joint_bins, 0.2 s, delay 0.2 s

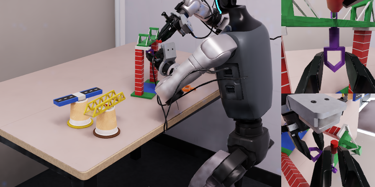R joints -73 -53 30 -17 -4 -6 70, 293 -8 217, 32 65 -69, 26 64 72, 10. L joints -49 34 -70 -10 -33 -13 60, 340 -16 150, 93 -28 24, -29 -96 0, 31. Camera -489 1169 564, 55 -75 -37, -80 -60 1

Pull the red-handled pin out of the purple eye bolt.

137 104 117 122 143 121 143 0 129 127 128 133 131 123 127 62
